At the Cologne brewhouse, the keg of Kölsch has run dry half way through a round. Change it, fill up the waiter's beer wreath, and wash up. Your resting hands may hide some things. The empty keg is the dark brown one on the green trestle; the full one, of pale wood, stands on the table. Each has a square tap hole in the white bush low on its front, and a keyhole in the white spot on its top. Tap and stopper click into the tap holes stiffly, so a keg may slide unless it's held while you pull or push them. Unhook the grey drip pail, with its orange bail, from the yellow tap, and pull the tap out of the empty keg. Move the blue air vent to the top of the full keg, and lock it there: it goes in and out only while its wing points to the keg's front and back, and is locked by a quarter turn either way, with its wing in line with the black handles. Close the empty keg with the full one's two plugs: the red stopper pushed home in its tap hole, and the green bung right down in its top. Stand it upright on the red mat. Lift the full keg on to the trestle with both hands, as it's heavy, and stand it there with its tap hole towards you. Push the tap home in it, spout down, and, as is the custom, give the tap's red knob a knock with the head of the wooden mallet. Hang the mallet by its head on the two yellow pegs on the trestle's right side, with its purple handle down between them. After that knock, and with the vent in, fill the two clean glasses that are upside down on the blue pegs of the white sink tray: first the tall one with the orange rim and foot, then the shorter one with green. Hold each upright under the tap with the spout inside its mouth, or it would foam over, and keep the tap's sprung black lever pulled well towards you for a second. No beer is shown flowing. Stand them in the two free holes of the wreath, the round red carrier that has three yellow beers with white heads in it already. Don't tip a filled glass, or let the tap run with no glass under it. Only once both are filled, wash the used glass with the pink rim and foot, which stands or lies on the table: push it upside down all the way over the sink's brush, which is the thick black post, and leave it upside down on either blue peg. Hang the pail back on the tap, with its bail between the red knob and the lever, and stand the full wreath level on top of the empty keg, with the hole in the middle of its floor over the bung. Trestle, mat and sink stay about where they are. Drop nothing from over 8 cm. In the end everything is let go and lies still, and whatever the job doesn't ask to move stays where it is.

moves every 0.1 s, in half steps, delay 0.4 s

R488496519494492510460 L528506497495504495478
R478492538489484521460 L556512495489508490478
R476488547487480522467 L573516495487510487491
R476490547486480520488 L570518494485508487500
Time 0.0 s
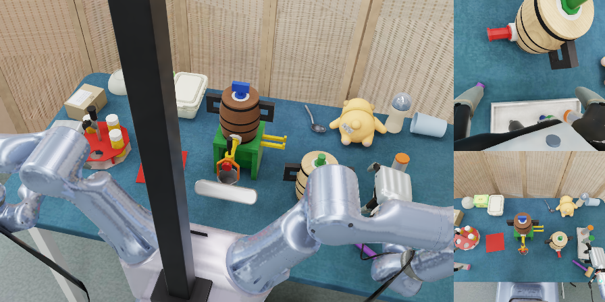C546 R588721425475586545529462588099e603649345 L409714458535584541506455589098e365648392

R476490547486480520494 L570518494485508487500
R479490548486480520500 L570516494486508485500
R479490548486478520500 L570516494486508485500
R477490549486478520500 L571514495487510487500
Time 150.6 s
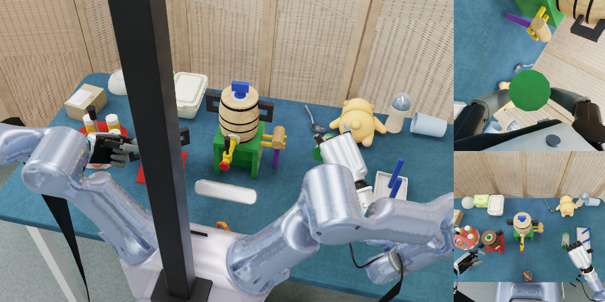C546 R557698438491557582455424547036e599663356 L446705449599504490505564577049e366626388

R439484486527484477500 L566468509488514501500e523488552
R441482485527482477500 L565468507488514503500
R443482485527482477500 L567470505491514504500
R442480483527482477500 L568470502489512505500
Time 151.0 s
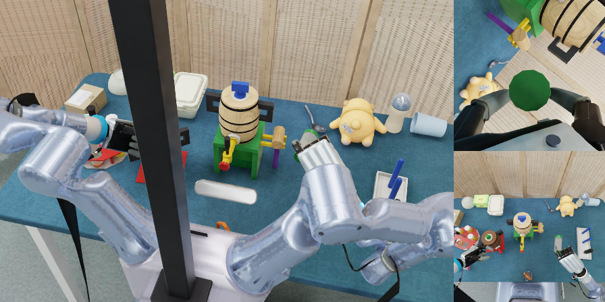C546 R545696435489542590437427527036e597668360 L459698451598502479514570570049e370621399

R442480483525482477500 L567474498489512507500
R444478482525482476500 L567476496490512509500
R446476482525482474500 L568478494490512511500
R469484489515488484500 L569480488488510511500
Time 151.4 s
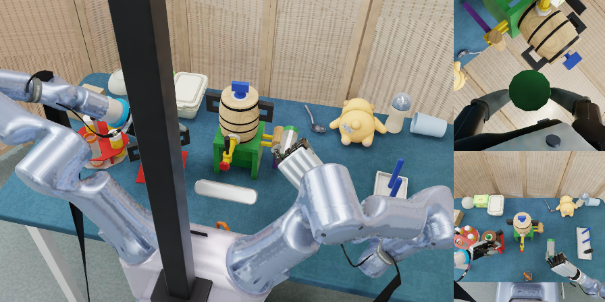C546 R534693432484526595424436505036e595669365 L472691453596501471518576562049e376619410

R489492496505496495500 L570482483489508513500
R500498502 L569486477489508515500
L568488474489508515500e566498546
L561494471489506515500e565502540
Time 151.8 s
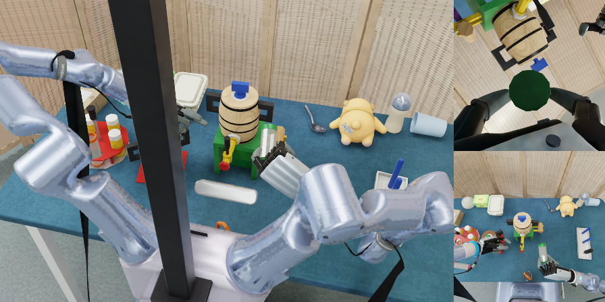C546 R523689428476514596415449486036e595666370 L485686453593504464518582555049e385616420

L553496471493506514500
L542496476497504513500
L521500485498502509500
L515502486497502507500
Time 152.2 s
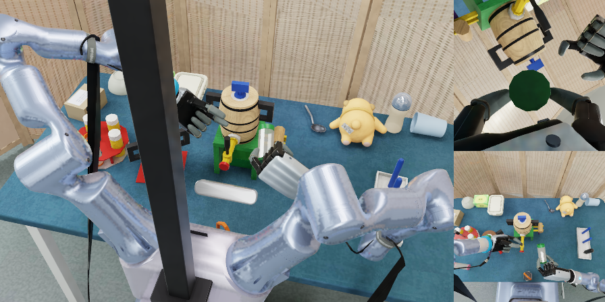C546 R522689428475513596414451485036e596665370 L497683450592509461512587548049e396614429

L515504486496500507500
L521502483495502505500
L515502486497502505500
L512502489497500505500
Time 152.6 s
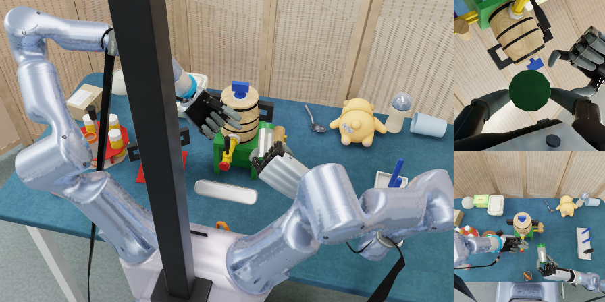C546 R522689428475513596414451485036e596665370 L506682446590515459506589545049e407612433

L512502489497502505500
L512502489497502505500
L512502489497500505500
L506502492
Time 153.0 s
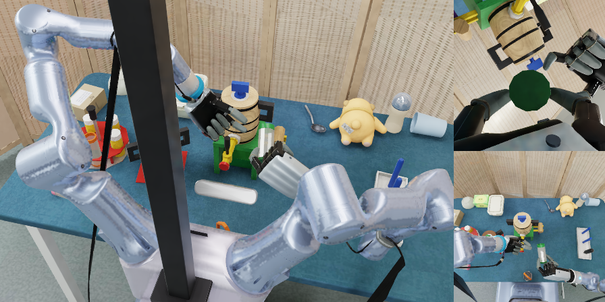C546 R522689428475513596414451485037e596665371 L510682444589517458503590543049e411612435

L501502496
L497504497
L497502497
L497502497
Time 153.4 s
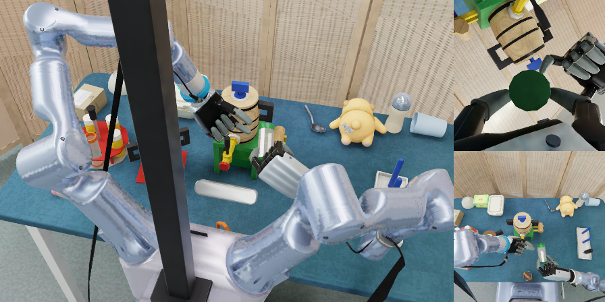C546 R523689428475513596414451485037e596665371 L512682442589519458501591542049e415611435

hold
hold
hold
hold
L517504492
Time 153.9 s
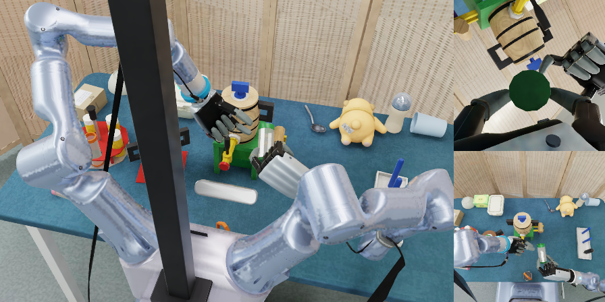C546 R523689428475513596414451485037e596665371 L512682442589519458500591542049e416611436

L534508486
L544510479
L545510481
L531508484
L519504491
L508502498500502500471
L504500501500502500471
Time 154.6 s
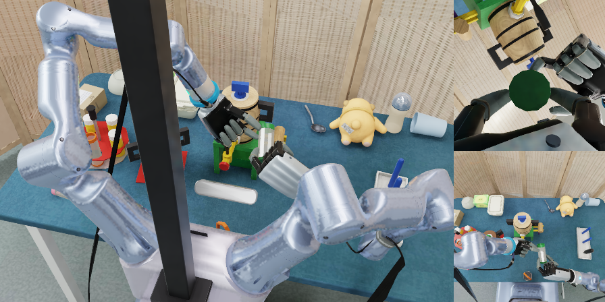C546 R523689428475513596414451485037e596665371 L517683439589519458500591541049e420612437

L502500501500500500486
R500500500500500500490 L502500500500500500494
R500500500500500500525 L502498500500500500494
R500502500500500500525 L502498500500500500494
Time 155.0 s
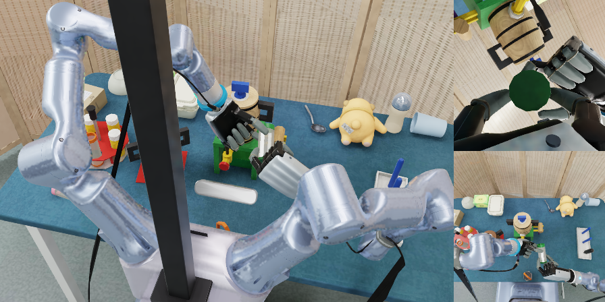C546 R523689428475513596414451485037e596665371 L521685437588519457500591542042e424612437

R500502500500500500514 L502500500500500500504
R500502500500500500505
R505498476
R510494455
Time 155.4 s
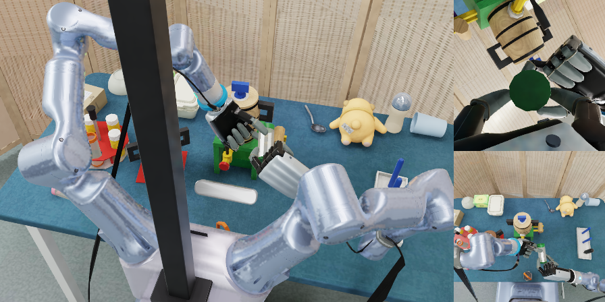C546 R523689428475513596414451484042e596665370 L521685438588520457500591542037e424612437

R513494443
R516496445
R510498465 L474494510510512491500
R503500487 L448492523519522483500
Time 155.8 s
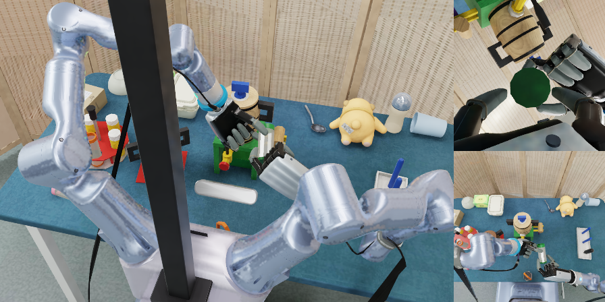C546 R523688425476512596414451484049e596664369 L521685437588520457500591541037e424612437

L428496536522522480500
L427496532522522480500
R484510520489500490484 L428500525522520478500
R467518541481502480484 L428506525521518476500e396556469
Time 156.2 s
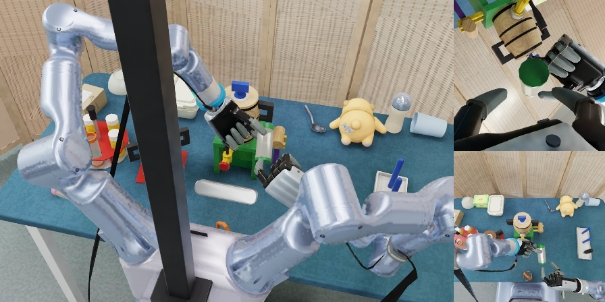C546 R525687417475512596414451484049e598662364 L519684438586518452507589545037e420613437

R461522550476502477493 L428516519521516475500e399574464
R461522550476502477500 L430522517518514473500
R459522551477502475500 L434530509517510475500
R459520551477502475500 L441532510516506474500
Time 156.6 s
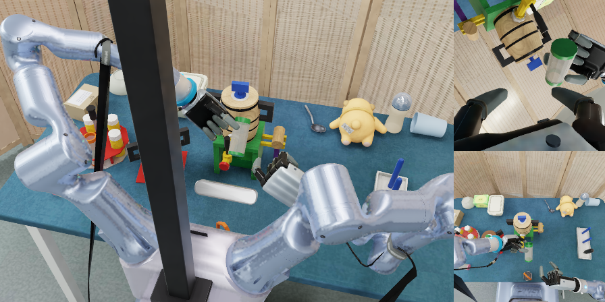C546 R523688419476518595412454487044e599660366 L505684443578515439529577556037e400619433

R459520551476502475500 L446544505519504475490
R459520551476502475500 L452550505517498475490
R458520549476502477500 L464558504518494479490
R458520549476502477500 L475560506518490481490
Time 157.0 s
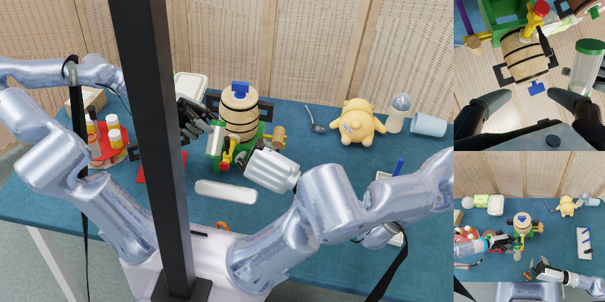C546 R515693430482537591406467495039e599650372 L491689445571514432549560563037e382635423

R458520549478502476500 L485566506520486487490
R456520549477502475500 L492568508520482491490
R474512529486500485500 L502570508523480494490
R490502509495498497500 L508570508522478497490e531580425
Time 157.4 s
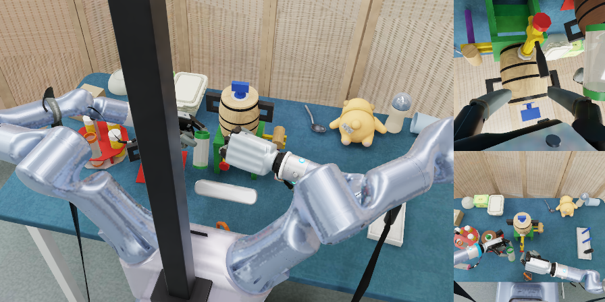C546 R506697440492554584401483501039e596640381 L482700446573515433557541571037e374658409

L517568510523476501490
L522568513523476503490
L514540505515488503490
L514532507511486504490e548550443
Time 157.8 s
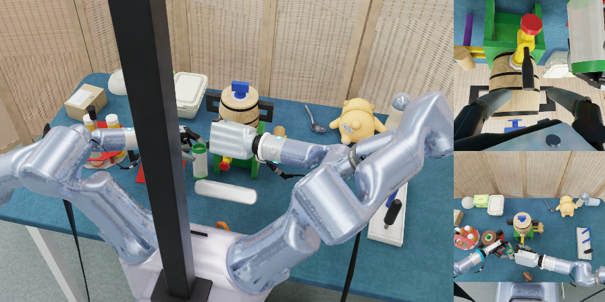C546 R500699447499564577400495503039e591635389 L481714448581522445550525583037e376675394

L517536512515482505490e562558434
L520542508516484506490
L511522504509492502490
L511516504506492501490
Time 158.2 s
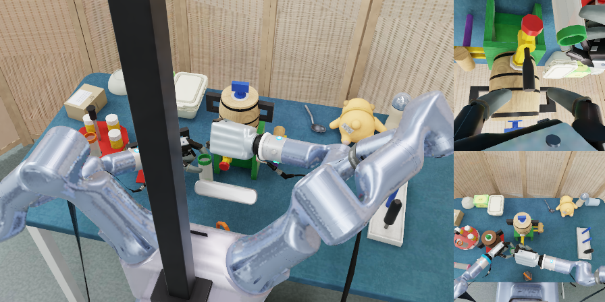C546 R500700448499564577400496503039e591635389 L484725450587529460538514592037e383686384

L509518504507492503490
L513520501504492501490
L509514502506494501490
L507512503506494501490
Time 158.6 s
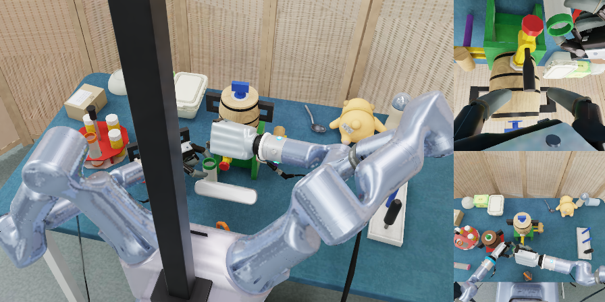C546 R500700448499564577400496503039e591635389 L486731452589535471529507596037e392693375

L507512503505494503490e521510487
L509514502504494501490
L509514502504494501490
L506508499
